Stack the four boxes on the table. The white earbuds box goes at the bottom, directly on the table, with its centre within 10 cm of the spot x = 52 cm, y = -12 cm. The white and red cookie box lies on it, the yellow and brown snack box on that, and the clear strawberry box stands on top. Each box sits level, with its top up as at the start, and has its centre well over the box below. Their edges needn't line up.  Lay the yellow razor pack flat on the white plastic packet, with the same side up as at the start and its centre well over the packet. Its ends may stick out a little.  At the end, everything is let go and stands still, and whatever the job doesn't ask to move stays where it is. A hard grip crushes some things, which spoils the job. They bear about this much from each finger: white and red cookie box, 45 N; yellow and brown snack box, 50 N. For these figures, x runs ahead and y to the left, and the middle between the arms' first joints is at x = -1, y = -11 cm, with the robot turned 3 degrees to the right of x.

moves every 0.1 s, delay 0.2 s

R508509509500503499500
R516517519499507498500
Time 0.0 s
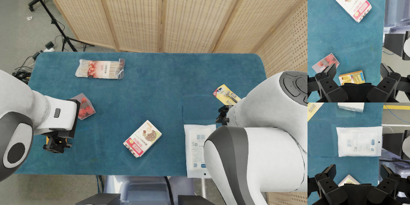C568 R552638275501600498497498400085e550552159 L431636280501600500497500400085e425552161

R523526527499510497500
R522526524497509497500
R525530527496509496500
R527530529496510496500
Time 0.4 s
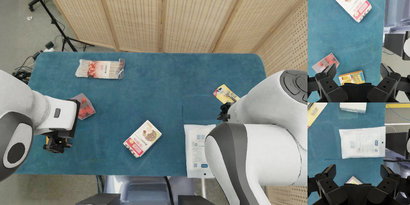C568 R555641280501600500491500400085e550550163 L431636280501600500497500400085e425552161

R530531534496511495500
R524525527497509496500
R525526528497509496500
R526527530497510496500
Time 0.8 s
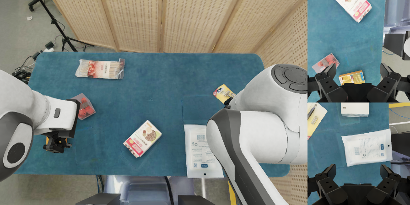C568 R562649287504600498482498402085e549546175 L431636280501600500497500400085e425552161

R529529533497511495500
R524525527497509496500
R525527528497509496490
R526529530497509496490
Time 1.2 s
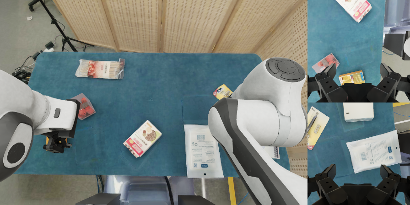C568 R568656295506600496472497404084e551544189 L431636280501600500497500400085e425552161

R529531533497511495491
R525526527497509496500
R525528529497509496493
R526529530497509496494
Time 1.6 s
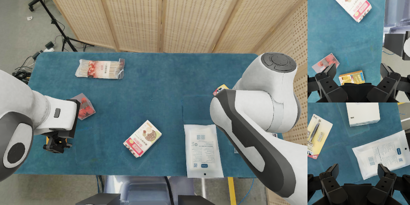C568 R574662301508599494464497407075e552544200 L431636280501600500497500400085e425552161

R529531533498510495495
R524526527498508496500
R525529529498509496493
R526530530498510496493
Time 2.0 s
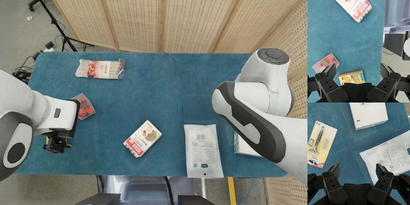C568 R580669309510599492456497410069e555546212 L431636280501600500497500400085e425552161

R529532533498511495495
R525527527498508496500
R526530529498508496500
R527531530498509496500
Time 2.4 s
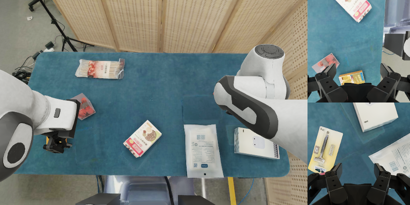C568 R586676316512599489447497415063e558551225 L431636280501600500497500400085e425552161

R529533533498511495500
R524528527498508496500
R525530529498508495500
R526532529498509495500
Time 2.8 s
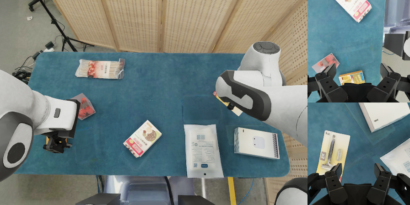C568 R592683323513598487440497420063e561555234 L431636280501600500497500400085e425552161

R527532531498510495500
R523528526498508496500
R521527523497507496500
R518525519497507496500
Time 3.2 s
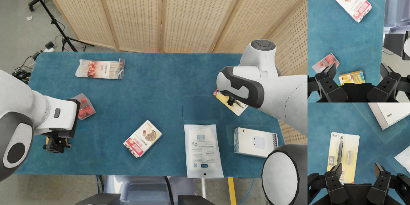C568 R598690330514598486434499425063e563562243 L431636280501600500497500400085e425552161

R516522516497506497500
R514519513497505497500
R512516511497505497500
R511513508497504497500
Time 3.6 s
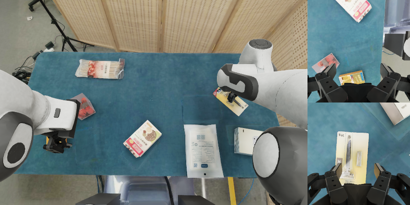C568 R602696335515598485430500429063e565568250 L431636280501600500497500400085e425552161

R509512507497504498500
R509511506497503498500
R508511506497503498500
R508512506497503498500
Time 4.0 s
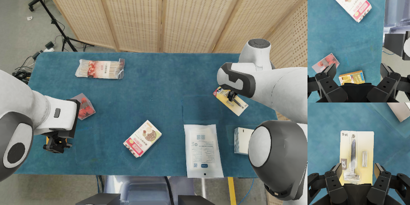C568 R604698338516597483427500431063e566571253 L431636280501600500497500400085e425552161

R507510504497503498500
R506508502497502498500
R504507501498502499500
R503505500498502499500
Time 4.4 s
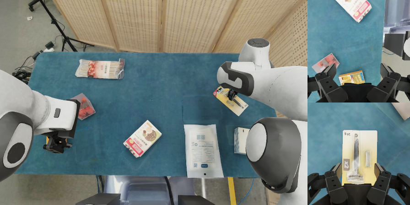C568 R605700339516597483427500432063e566573254 L431636280501600500497500400085e425552161

R503504499
R503504499
R503504499
R503504499
R503504499
R502504499
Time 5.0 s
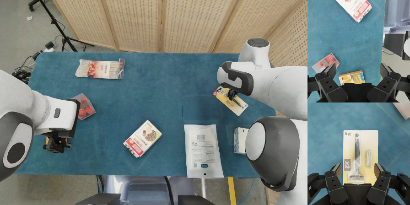C568 R605700339517597483426500433063e566574255 L431636280501600500497500400085e425552161

R502504500
R501503500
hold
hold
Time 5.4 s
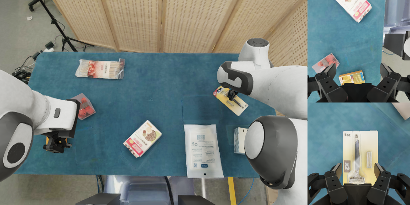C568 R606701339517597481425500433063e567575256 L431636280501600500497500400085e425552161

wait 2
R502508503
R504516507
R504524507
R504530506
R503524505500499499460
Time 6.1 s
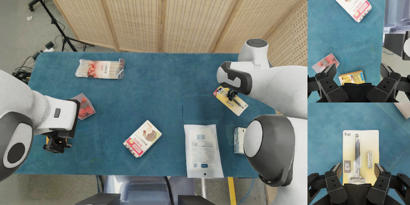C568 R606705340517597480425499434063e567577257 L431636280501600500497500400085e425552161

R502516505501499499460
R502507506502499499460
R502501506503499499460
R502500505503499499461
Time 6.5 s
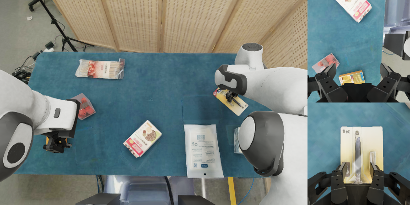C568 R606710340517596478425498434039e567580260 L431636280501600500497500400085e425552161

R502501503502499499461
R502501503502499499461
R501501503
R501501503
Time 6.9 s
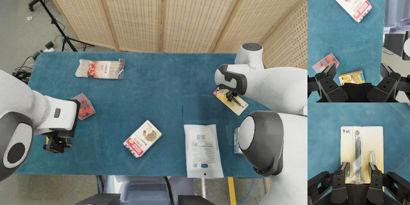C568 R607709340517596479425499434039e567580259 L431636280501600500497500400085e425552161

R501501503
R501501503
R499483500502500499490
R496464496502502500490
R487449482501506500490
R478437466500509500490
R469444452500511501490
R464456444499512501490
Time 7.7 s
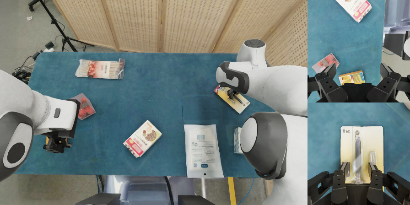C568 R606701341517597480423501437039e566576256 L431636280501600500497500400085e425552161

R462470440499513502490
R470483450499510502490
R471490451499510503490
R470493452500511503490
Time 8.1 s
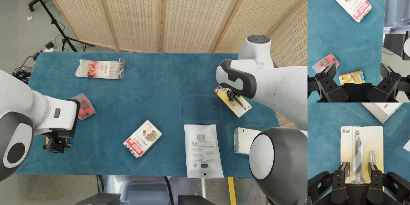C568 R598690330516596478416502446039e562565247 L431636280501600500497500400085e425552161

R467494449501513503490
R471494459501510503490
R469494458502510503490
R468495456502511503490
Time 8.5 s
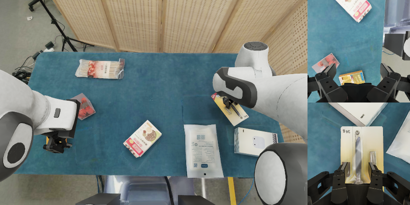C568 R592690319515596475411502455039e560560241 L431636280501600500497500400085e425552161

R465497452503513503490
R471497460502510504490
R470498458502511504490
R469499456503512504490
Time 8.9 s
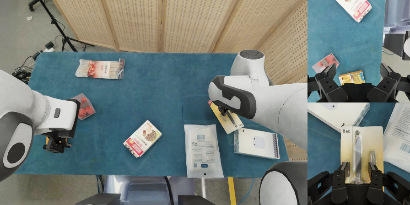C568 R585690310512596474407502464039e558556235 L431636280501600500497500400085e425552161

R466501452503513503490
R471500460503510503490
R470500458502510503490
R468501457502511503490
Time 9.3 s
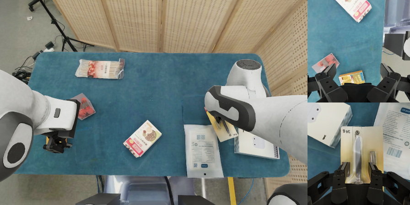C568 R579691300510596473404502474039e557552229 L431636280501600500497500400085e425552161

R465503454502513503490
R471502461503510503490
R470505460503510503490
R469507459503511503490
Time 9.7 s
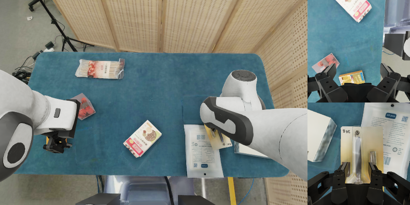C568 R571694290507596472401503484039e555550224 L431636280501600500497500400085e425552161

R467509457502512503490
R471507463502510503490
R475509468502508503490
R479510475503507503490
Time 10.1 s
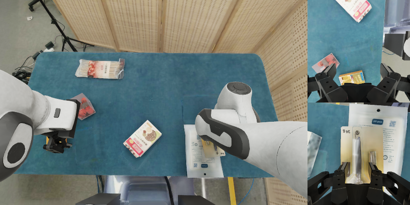C568 R566697282505596472400503493039e554549221 L431636280501600500497500400085e425552161

R482511478502506503490
R484511480502505503490
R485510482502505503490
R486510485501504502490
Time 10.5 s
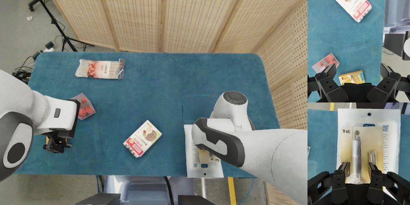C568 R563700277503596473400502497039e554549220 L431636280501600500497500400085e425552161

R486510486501504502490
R487510487501503502490
R487511487501503502490
R488511487501503502490
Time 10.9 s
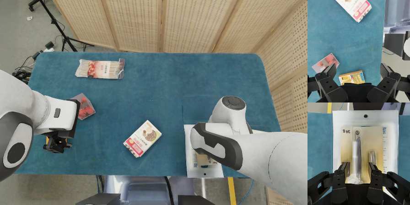C568 R561702275502596474400502500039e554549221 L431636280501600500497500400085e425552161

R489509489500503502490
R489506490500503502490
R490504492500502502490
R491503493501502502490
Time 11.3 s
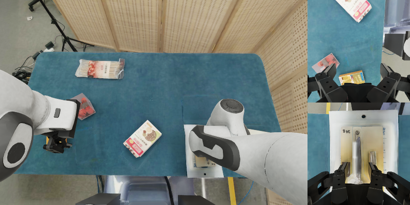C568 R560704274502596473400502501039e553549222 L431636280501600500497500400085e425552161

R491503493501502502490
R491503493501502502490
R491503493500502502490
R491503492
R491503492
R491503492
R491503492
R491503492
R492503493
R495502495
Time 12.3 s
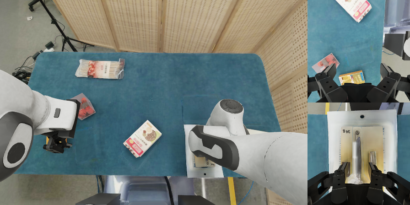C568 R559705273501596473400501502039e553549222 L431636280501600500497500400085e425552161

R498501498
hold
hold
hold
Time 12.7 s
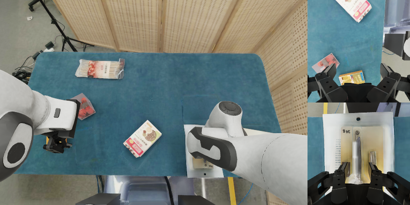C568 R558705272500596473400501503039e553549222 L431636280501600500497500400085e425552161

R500504497
R500508494
R501508494501499501521
R501506495500499501521
R501504497500499501521
R501501499500499501514
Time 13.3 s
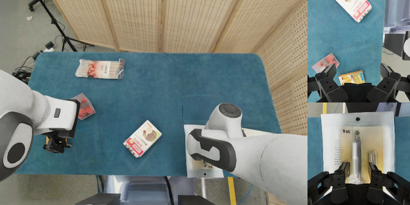C568 R558707271500597474400501504046e553549222 L431636280501600500497500400085e425552161

hold
hold
hold
hold
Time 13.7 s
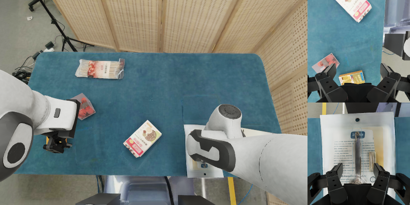C568 R558707270500597474400501504060e553549223 L431636280501600500497500400085e425552161

hold
hold
hold
hold
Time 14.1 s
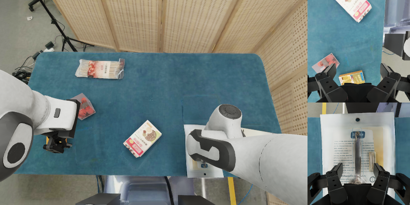C568 R558707270499597474400500503060e553549223 L431636280501600500497500400085e425552161

R502491500
R502480500
R507474500501498501500 L514505500
R512468500501495502500 L528510501500501499500
R516465499501493503500 L542515501
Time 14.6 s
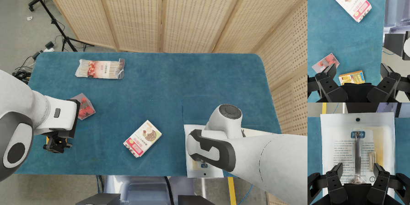C568 R558706271499597474400500502060e553549221 L431636280501600500497500400085e425552161

R514471497501494502500 L537515501
R518475496501493502500 L540517502499500497500
R521479495501492503500 L541519503499500496500
R526481494501490503500 L546521504499500496500
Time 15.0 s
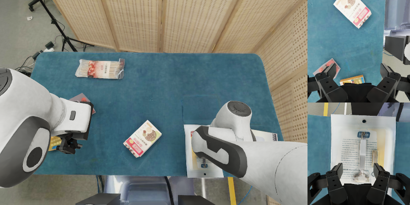C568 R561699272498597477400496496060e554547215 L441638279501600501495501400085e425552162

R522484494500493502500 L536518504498500497500
R523484494500492502500 L539519504
R524484494500491502500 L541519504498499497500
R527484495501489503500 L548520504499499497500
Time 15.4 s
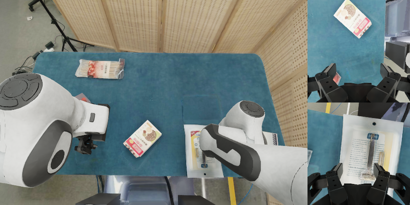C568 R567697272496598478401493488060e556546212 L451642279503600501494501400085e425551165

R522485496500492502500 L538516504
R524485496500491502500 L540517504498500498500
R525485497500490502500 L542517504498500497500
R529485498500489503500 L548518505498500496500
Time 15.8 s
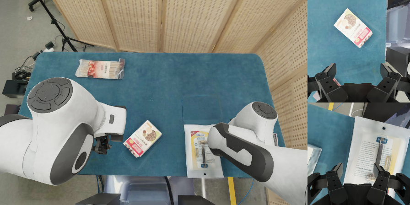C568 R573695272494598480403489479060e557546210 L462646279504600501493501400085e425549169

R524486499500492502500 L539515505498500497500
R526486500500492502500 L541516505498500497493
R526486500500491502500 L544517505498499497493
R529486500500489503500 L550519505498499497494
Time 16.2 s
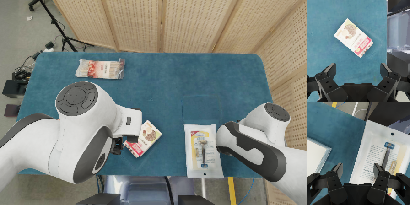C568 R581694271492598482406487469060e558546209 L474650280507600501492501400081e427547175

R523487500499491502500 L541516504498499497500
R525488500499491503494 L542517504497500497493
R526489500499491503494 L544517505497500497493
R529489501500490504495 L550518505498500497494
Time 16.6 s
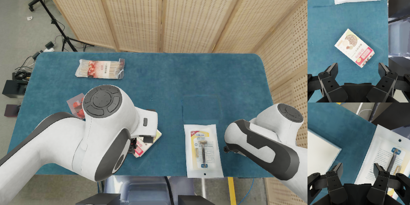C568 R586693271491598483409485461059e560546208 L483653280508600501491501400077e429546181

R524491501499492503500 L542516504498499497500
R525492501499492503500 L544517503498499497493
R525494502499491504500 L545518504497499497493
R528494502499490505500 L550519504497500496494
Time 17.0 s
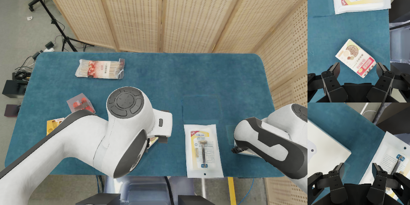C568 R594691271490598485415483450054e561546208 L495657280509600501490502401067e432545189

R523496502498493504500 L541516504497500497500
R525496502498493504494 L543518504497500497493
R526497502498492504494 L545519504498499497493
R529497503499490505495 L550520504498500497494
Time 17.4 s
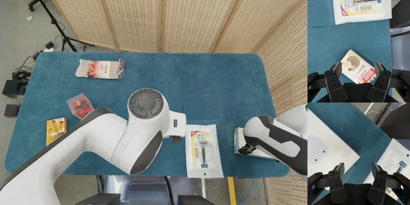C568 R600690271488598485420481443051e562546209 L506661281512599499489501401060e436545197

R524497502498493504500 L541517503
R525497502498493504500 L542518504498500498493
R526497502498492505500 L543519506499500498493
R529496503499490505500 L548520506499500498494
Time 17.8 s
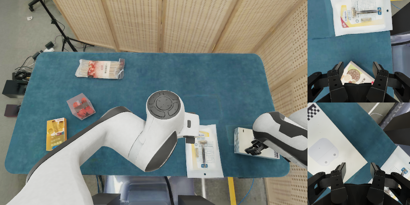C568 R606690271486598486426480436048e564547211 L517664280514599498488500401056e439545204

R524496502499492504500 L539518505
R525497502499492504494 L541519505499500499493
R525497502498492505494 L543520506499501499493
R528496502499490506495 L549521506499501498494
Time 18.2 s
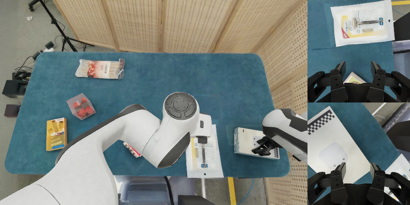C568 R613689272484598486434479428045e566548214 L528668281516599498488500401045e443548214

R524497502498493505500 L541518504
R526497502498493505500 L543519504
R527498502498492505500 L544520505499500498500
R529497503499490505500 L549521505
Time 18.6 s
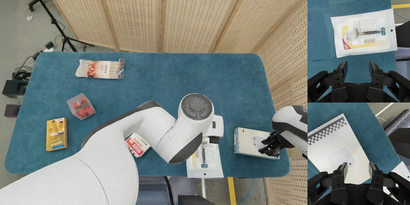C568 R620689272481597486441478422042e568549217 L539672281517598497486500401042e448551222

R524497503499492504500 L540518505
R525497503499492505500 L541520505500500498500
R526498502499492505500 L543521507
R529498503499490506500 L547523508500501498500
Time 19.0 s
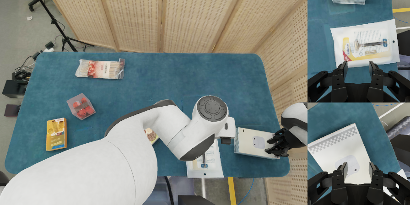C568 R626689272480597486448477418042e571551221 L549675280519598497486499401042e453555228

R524498502499493505500 L539519507
R525498502499493505500 L541521507
R526499503499492505500 L543522508500500498500
R529499503499490506500 L548523508
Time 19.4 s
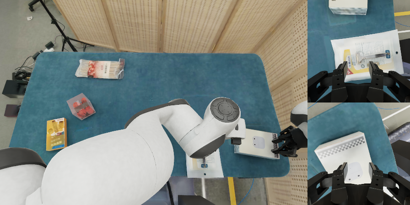C568 R632690272478596486457477413042e574553224 L560679281520598496484499401042e459560233

R523498503499492505500 L539520507
R524500504499492505500 L541521506500500498500
R525501504499492506500 L543522507
R526502505499491506500 L545522508
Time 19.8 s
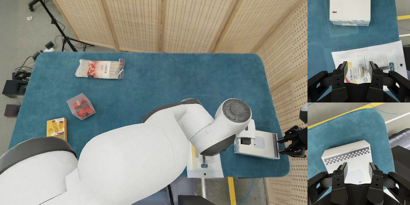C568 R639690272476596485466477409042e577556227 L571683281522597495484499401042e465566238

R522501505499493505500 L539520508501500499500
R519503505499494505500 L535521506
R514504505499495504500 L529520506
R511504505499495504500 L525518507500500500500
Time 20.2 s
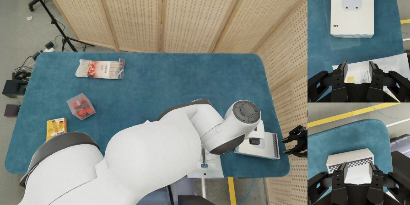C568 R645692272474595484474477406042e581559231 L581688281525597495483500402042e471573241

R510503504499496504500 L522516506
R509502504499497504500 L519514506
R508500504499498503500 L516512506
R507499503498498503500 L514511505
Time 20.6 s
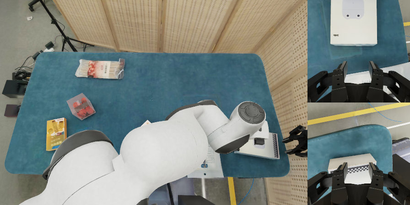C568 R648694272473595483479477405042e583561233 L587691282526596494482499402042e475578242

R506498504498498503500 L513511505
R506498504499498503500 L513511504
R507498504499498503500 L513511504
R506498503499499503500 L510510504
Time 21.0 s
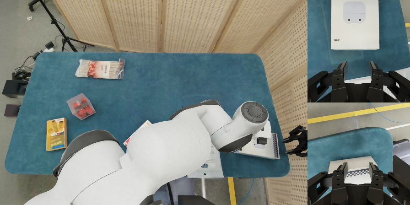C568 R649696272472595483482477404042e585563234 L590692282526596494482499402042e477581243

R505497503 L507508504
R503496503 L504507504
R502495503 L503506504
R502494503 L502506504
